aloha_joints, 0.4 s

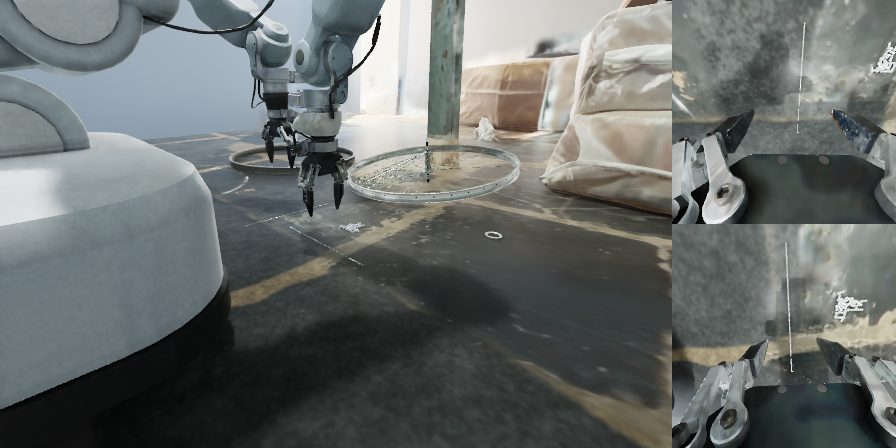R joints 16 78 -111 91 77 -37 4, 316 -56 89, 0 0 -100, 100 -1 0, 71. L joints -4 -44 80 -95 -138 25 -51, 370 203 136, 0 0 -100, 1 -100 0, 101. Camera -118 -621 338, 59 72 -37, 77 -64 -1
[-0.069, -0.761, 1.398, -1.658, -2.404, 0.431, -0.897, 1.00, 0.287, 1.369, -1.937, 1.589, 1.336, -0.650, 0.065, 0.70]

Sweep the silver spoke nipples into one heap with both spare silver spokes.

[-0.069, -0.761, 1.398, -1.658, -2.404, 0.431, -0.897, 1.00, 0.437, 1.354, -1.974, 1.730, 1.418, -0.637, 0.085, 1.00]
